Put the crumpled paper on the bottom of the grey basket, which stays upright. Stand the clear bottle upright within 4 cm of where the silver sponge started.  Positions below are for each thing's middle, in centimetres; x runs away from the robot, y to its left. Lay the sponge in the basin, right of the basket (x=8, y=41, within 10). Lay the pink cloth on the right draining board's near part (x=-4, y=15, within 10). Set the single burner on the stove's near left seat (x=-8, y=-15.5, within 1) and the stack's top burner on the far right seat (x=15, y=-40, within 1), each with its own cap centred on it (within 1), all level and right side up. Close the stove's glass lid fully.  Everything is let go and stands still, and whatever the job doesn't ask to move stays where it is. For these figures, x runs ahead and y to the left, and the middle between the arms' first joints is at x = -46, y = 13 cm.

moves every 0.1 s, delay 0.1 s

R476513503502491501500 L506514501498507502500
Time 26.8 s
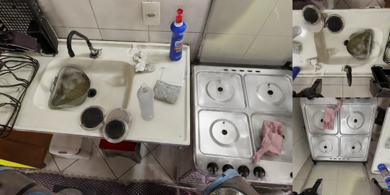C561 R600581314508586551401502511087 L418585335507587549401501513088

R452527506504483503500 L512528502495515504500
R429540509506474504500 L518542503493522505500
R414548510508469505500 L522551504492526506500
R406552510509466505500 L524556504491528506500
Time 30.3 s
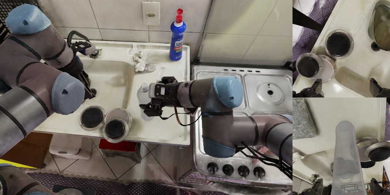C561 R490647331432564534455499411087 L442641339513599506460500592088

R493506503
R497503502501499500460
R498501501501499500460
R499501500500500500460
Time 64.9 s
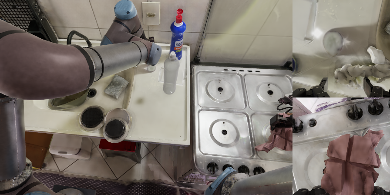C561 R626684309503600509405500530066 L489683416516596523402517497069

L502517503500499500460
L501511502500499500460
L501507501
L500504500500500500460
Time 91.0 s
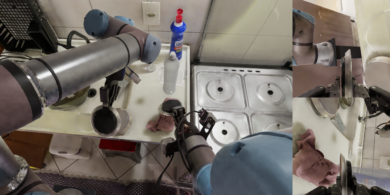C561 R525657324480550584489414549022 L462652317478561424515579559022

R605505532497503499490 L603486449510484497490
R605508532498502500490 L605490454508485498490
R605510531 L607494459507485498490
R605514531 L610501471504485499490
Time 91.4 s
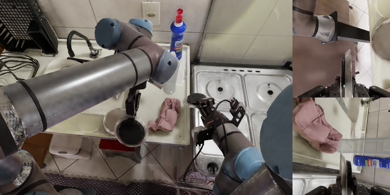C561 R550659332482553583489415552022 L487649305489568427509573567022

R605517531501501501490 L612507481501486499490
R605520531 L613514491498486499490
R605522531 L614518498496487499490
R605523530 L614521503495487500490
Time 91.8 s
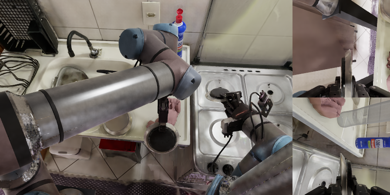C561 R574663340483553583489415551022 L513651301499569427501573569022

R605524530 L614523505495487500490
R605524530502501501490 L613525507495487500490
R605525530 L613527509495487500490
R605525530 L607536516493488499490
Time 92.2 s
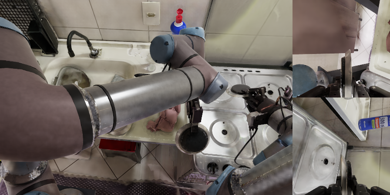C561 R599669347483552584490414551022 L540656302507566425494575565022

R605525530 L601544523491489499490
R604527531 L588557533489491498490
R604528532502500500490 L576568541488492498490
R598536535 L566576548487493498490
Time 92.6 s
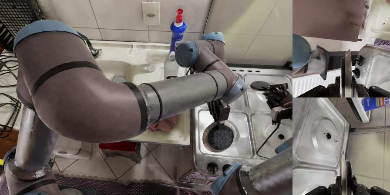C561 R624675354483551584490414550022 L564667308514560421489580559022

R594544537 L557582554486494498490
R569537529 L541564542489496498490
R546527520 L526546530493497499490
R526516511 L514527517496498499490
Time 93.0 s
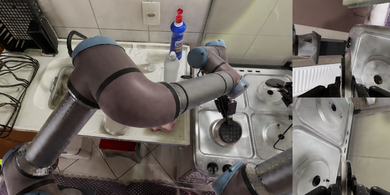C561 R644684362483550585490413549022 L577684319519551416488586550022

R513509505 L506514509
R507504502 L503507504
R504502501 L501504502
R502501500 L500502501
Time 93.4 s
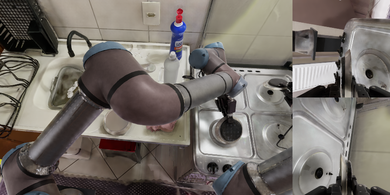C561 R647686364483550585490413549022 L579687321520550416488587549022

hold
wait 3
R499510500 L501510500
R499521501 L503521500
R499526500 L503526502
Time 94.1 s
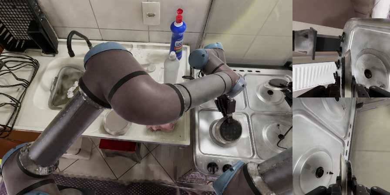C561 R648688363483550585490413549022 L579688321520550416488587548022

R500528500 L502529504
R500526497 L501527506
R501523495 L500525507
R502522493 L499524509
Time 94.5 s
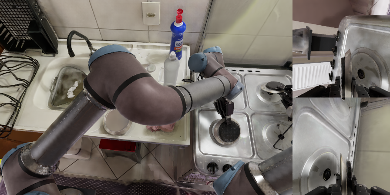C561 R648694363483549585490413548022 L579694322520550416488587548023

R502522492 L498525509
R502518494 L498520507500500500477
R501514495 L498515505500501500476
R501509497499500500475 L498510503500501500474
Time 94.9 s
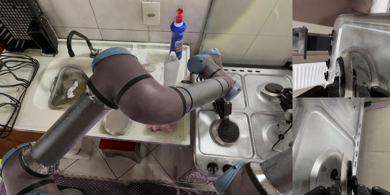C561 R648698362483549585490413548026 L579699324520549415488587548027

R500506498499500500474 L498507502500501500473
R500504499499500500474 L498505501500500501473
R500504499 L498504501
R500504499 L499503501
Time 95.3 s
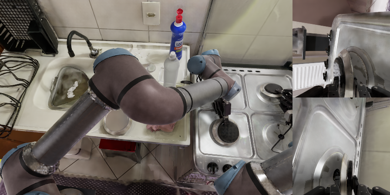C561 R648699361483549585490413548026 L579700324520549415488587548028

R500504499 L499503501
R500506499 L499504501
R500509499 L498505502
R501508499 L498505502
R501507499 L499505501
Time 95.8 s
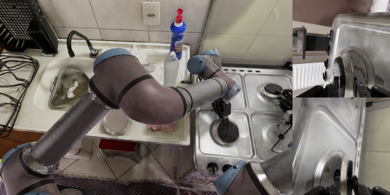C561 R648699361483549585490413548027 L579700324520549415488587548028

R502505490496501500514 L496504510504500501514
R504503482493501499510 L494503519507501502510
R505496474491501499510 L493493526512501503510
R507488470489502498509 L492483531516501504509
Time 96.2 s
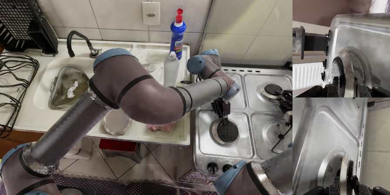C561 R649700359483552584490415551030 L578701327519552417487585550031

R506473470491502499507 L494462524521501505508
R506459473492503498500 L498444516525502505500
R505450474493504499500 L500430502529504506500
R505444476494505499500 L504420489532506506500
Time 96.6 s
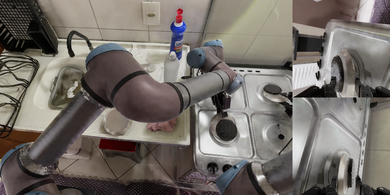C561 R650693352485558580490419557037 L577692332516567427485575565038

R504456482496504499500 L504435488526505505500
R502469487497503499500 L503454490518503503500
R501482493 L502473493511502502500
R501491496 L502486496506501501500
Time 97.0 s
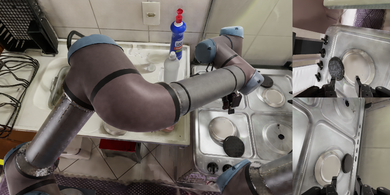C561 R651683348488561578491421560037 L577678330510580441485560579038

R501495498 L501493498
R501498499 L501496499
L501497499
hold
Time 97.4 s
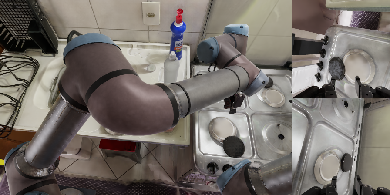C561 R651682347489562578491421561037 L578676329510582444485557581038

hold
hold
hold
hold
R498501506496491495540
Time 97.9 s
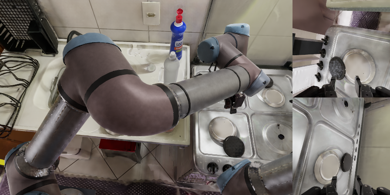C561 R651682347489562578491421561037 L578676329510582444485557581038

R497501512492483489540
R495501517488475483540
R495499521486470480540
R494499523484468478537 L499502501
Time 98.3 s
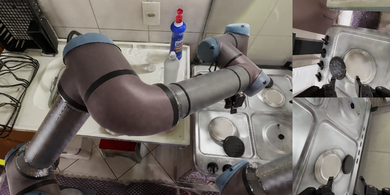C561 R651683350484568571476427564064 L578676329510582443485557581038

R494499524484466477524
R494500525483466477510
R494501527483465476510
R493503529483465476500
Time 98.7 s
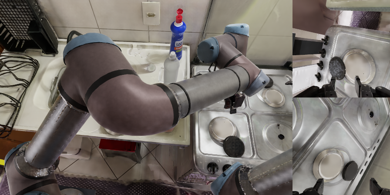C561 R649683356481581556446444562087 L578676329510582443485557581038

R493505532483465476500
R492508535483465477500
R491511538483465477500
R491514542483465477500
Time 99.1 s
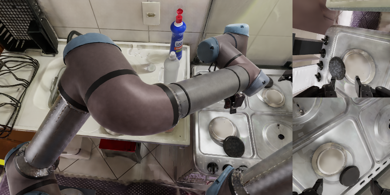C561 R648685364484591539420465549087 L578676329510582443485557581038

R490516544483465477500
R490517546483466477500
R490518548483466477500
R492513537487474482500
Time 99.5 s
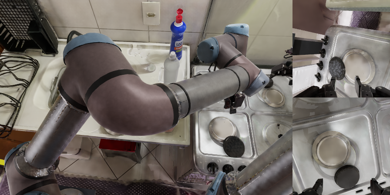C561 R646689374494597522404488527087 L578676329510582444485557581038

R494509526491482488500
R496505515495489493500
R497503507497494496500
R498502503499497498500
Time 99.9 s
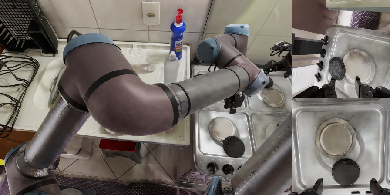C561 R645691380501599514401499513087 L578676329510582444485557581038

R499501501
hold
hold
hold
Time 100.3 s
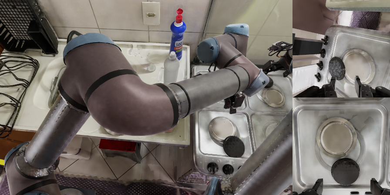C561 R645691380502599514401500511087 L578676329510582444485557581038

hold
R500511502499494501500
R500523504497488501500
R500534506496481501500
R500541507495477500500
R499540507496480500500
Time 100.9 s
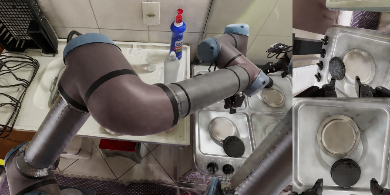C561 R645697382500599512400500501087 L578676329510582443485557581038

R499537505496484500500
R500531503497490500500
R500527502499494500500
R500524501499497500500
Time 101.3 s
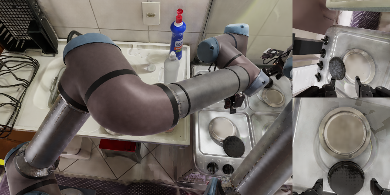C561 R645705383499600509401500488087 L578676329510582443485557581038

R500522501
R500516500
R500511500
R500506500500500500460
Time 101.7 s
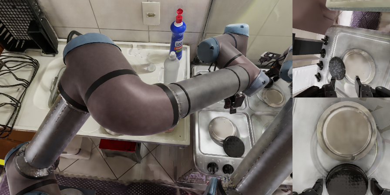C561 R645710383499600508401500487087 L578676329510582443485557581038

R500503500500500500460
R500502500500500500460
hold
R500500500500500500460
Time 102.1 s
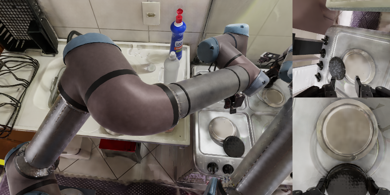C561 R645710383499600509401500487079 L578676329510582443485557581038

R500500500500500500460
R500499500500500500460
R500498500
R500497499
R499496499
R499495499
R499496499
R500496499
R500496499
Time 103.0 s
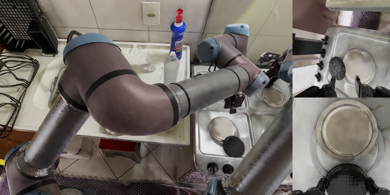C561 R644710383499600509401500487078 L578676329510582443485557581038

R500497499
R500497500
hold
hold
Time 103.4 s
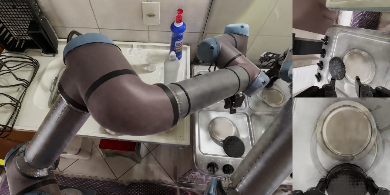C561 R644709383499600509401500487078 L578676329510582443485557581038

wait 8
R500492499
R500483498
R502482485
R505482473
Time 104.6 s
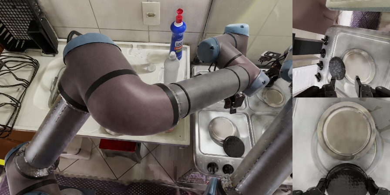C561 R644707383499600509401500487078 L578676329510582443485557581038

R507488460
R508492453
R509495449
R509497446
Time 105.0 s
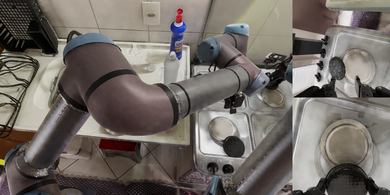C561 R646704374499600509401500487078 L578676329510582443485557581038

R508502452
R506506459
R504510472
R502513482
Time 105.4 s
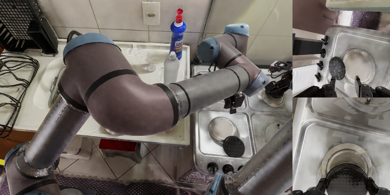C561 R648705363499600509401500487078 L578676329510582443485557581038

R501510490
R500507495
R500506497499500500514
R500504498499500500509
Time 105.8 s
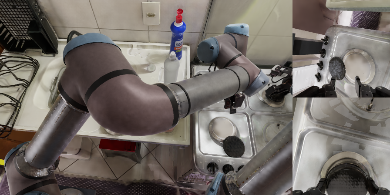C561 R648707361499600509401500487078 L578676329510582444485557581038

R500503498499500500509
R500501499499500500509
R500500500500500501509
R499500500
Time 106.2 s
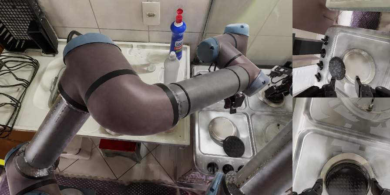C561 R648707360499600508401500487087 L578676329510582444485557581038

hold
hold
hold
hold
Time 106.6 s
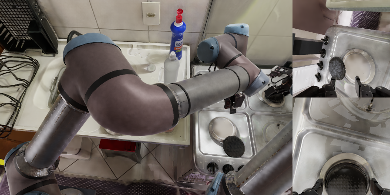C561 R648707360498600508401499487087 L578676329510582444485557581038

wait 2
R502488493498499499500
R503477487497498499500
R504466480495498499500
R504459476495497499500
R503467481496498499500
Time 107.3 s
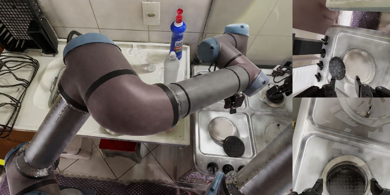C561 R649702357498600506401499485087 L578676329510582444485557581038

R502476486497498499500
R501486492
R501492496
R501496498
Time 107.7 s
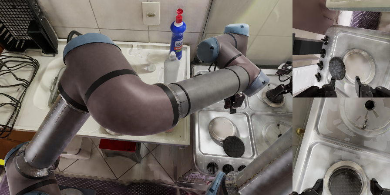C561 R649697354499600504401500484087 L578676329510582444485557581038

R501498499
hold
hold
hold
